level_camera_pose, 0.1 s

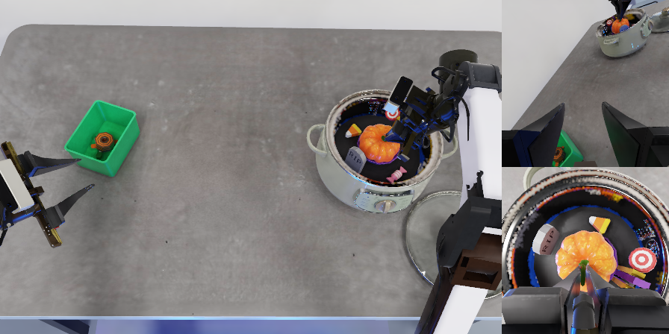R 287 752 484, -35 91 20, 49 0 87, 5. L -257 628 329, 70 35 62, 45 44 -77, 42. Camera 904, 1 88 48, 100 -1 0
R572688371465591520549500587005 L436657332570535562545544423042

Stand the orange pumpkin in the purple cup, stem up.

R572689371465591521550500587000 L436657332570535562546544423043
